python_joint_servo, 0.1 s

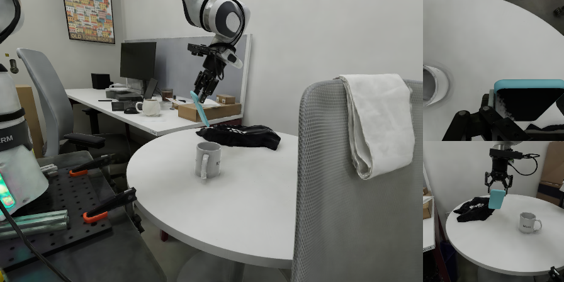R joints -27 32 40 -103 -4 110 29, 547 136 212, -35 21 -91, 28 95 11, 72. Camera 80 -521 342, 60 72 -34, 78 -62 6
arm.servo_j([-0.468, 0.561, 0.691, -1.803, -0.077, 1.921, 0.504])
arm.gripper.move(0.072)

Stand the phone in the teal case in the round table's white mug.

arm.servo_j([-0.523, 0.548, 0.682, -1.763, -0.030, 1.754, 0.480])
arm.gripper.move(0.031)
